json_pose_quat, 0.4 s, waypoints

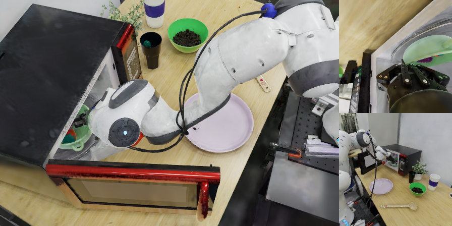R 768 283 98, 62 -38 -68, 63 76 15, 8. Camera 339 714 972, 19 -50 -84, -94 -35 0
{"arm": {"position": [0.768, 0.283, 0.098], "rotation": [0.392, 0.340, 0.852, -0.069], "gripper": 0.008}}

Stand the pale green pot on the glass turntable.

{"arm": {"position": [0.776, 0.278, 0.095], "rotation": [0.386, 0.338, 0.855, -0.073], "gripper": 0.000}}
